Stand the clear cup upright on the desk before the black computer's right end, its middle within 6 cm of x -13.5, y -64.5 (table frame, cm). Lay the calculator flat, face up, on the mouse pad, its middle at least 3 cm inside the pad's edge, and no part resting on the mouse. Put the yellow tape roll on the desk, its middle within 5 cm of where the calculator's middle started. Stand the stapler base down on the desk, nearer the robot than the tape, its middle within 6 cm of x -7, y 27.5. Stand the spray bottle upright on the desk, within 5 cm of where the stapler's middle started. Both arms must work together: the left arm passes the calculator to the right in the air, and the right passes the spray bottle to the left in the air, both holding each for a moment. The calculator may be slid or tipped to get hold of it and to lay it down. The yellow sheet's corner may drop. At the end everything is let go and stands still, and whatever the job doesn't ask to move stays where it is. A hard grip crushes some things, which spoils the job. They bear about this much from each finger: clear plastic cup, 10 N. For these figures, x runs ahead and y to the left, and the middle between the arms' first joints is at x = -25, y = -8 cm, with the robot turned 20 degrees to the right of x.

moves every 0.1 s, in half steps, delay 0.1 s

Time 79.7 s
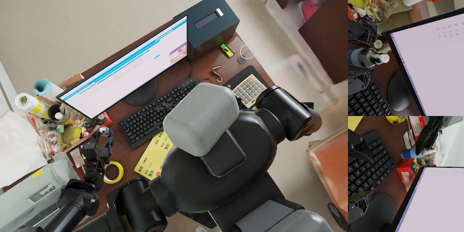C580 R479784300410544506507500600059e620732287 L425782282495558582600500506037e417675182

R529490496 L486526496
R524492497 L489520498
R521494497 L489516498
R517494499 L491512499
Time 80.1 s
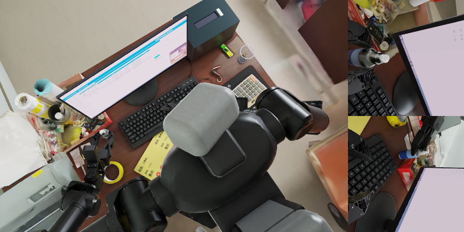C580 R484782299410544506507500600059e625728288 L423788281495558581600499506037e419681180

R514496497 L492510502
R511498498 L492510502
R511498498 L493508500
R513498499 L493508500
